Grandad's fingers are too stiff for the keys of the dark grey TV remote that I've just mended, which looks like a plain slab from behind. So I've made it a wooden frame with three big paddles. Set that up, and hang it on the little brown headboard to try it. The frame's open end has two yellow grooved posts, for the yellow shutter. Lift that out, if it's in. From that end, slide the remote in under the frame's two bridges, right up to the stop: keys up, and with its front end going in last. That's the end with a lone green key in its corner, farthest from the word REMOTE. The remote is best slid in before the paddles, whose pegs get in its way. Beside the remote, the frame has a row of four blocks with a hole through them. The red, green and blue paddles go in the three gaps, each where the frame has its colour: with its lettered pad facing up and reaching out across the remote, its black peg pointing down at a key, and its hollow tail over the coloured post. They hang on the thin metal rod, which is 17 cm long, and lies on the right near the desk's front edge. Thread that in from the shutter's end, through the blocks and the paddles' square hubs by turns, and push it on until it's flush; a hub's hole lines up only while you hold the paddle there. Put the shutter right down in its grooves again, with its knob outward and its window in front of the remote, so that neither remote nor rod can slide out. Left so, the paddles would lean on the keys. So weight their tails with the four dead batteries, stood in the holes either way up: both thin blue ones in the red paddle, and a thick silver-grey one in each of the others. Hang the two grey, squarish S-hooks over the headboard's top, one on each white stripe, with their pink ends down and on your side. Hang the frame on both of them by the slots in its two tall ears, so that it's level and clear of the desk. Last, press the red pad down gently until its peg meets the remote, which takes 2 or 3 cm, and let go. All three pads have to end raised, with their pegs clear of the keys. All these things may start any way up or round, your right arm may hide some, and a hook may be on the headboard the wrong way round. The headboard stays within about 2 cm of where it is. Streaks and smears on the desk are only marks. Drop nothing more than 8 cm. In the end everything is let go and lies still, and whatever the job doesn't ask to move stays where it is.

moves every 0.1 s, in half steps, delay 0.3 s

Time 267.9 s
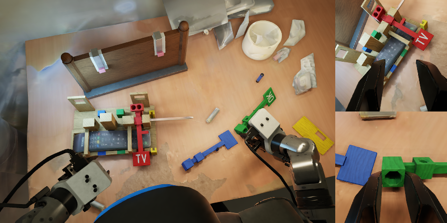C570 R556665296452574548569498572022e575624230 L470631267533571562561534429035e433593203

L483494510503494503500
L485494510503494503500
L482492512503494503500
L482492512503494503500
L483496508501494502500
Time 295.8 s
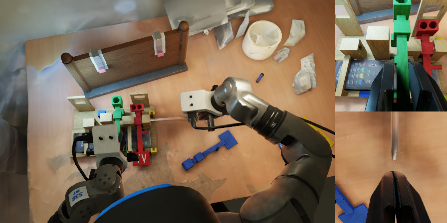C570 R525661303467594495494503600000e569612272 L473647290494560580600499508014e449632223

L496514499
L498512499
L498510501
L498510499
L498510499
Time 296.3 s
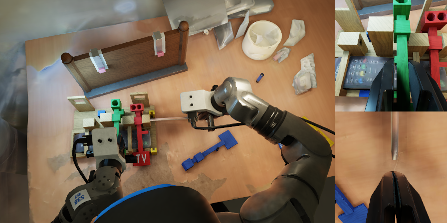C570 R525661303467594495494503600000e569612272 L472651290494560580600499508014e449632221

L498510499
L500510500
L500512500
L500514500
L500516500
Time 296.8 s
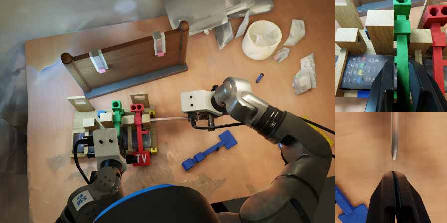C570 R525661303467594495494503600000e569612272 L472653290494560580600499508014e449633220

L500510500
L500510500
L502512501
L502510499
L502508501
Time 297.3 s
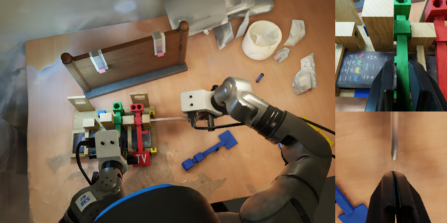C570 R525661303467594495494503600000e569612272 L472656290494560580600499508014e449633219

L502508501
L502508499
L502504499
hold
hold
